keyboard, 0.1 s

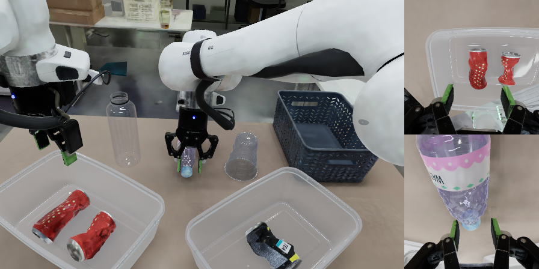R -3 536 547, -3 93 -36, 100 4 1, 50. L -262 382 416, 0 100 0, 87 0 -50, 69. Camera 573, 4 61 79, 100 -6 0

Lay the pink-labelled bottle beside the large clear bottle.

R> r22 s2 x1
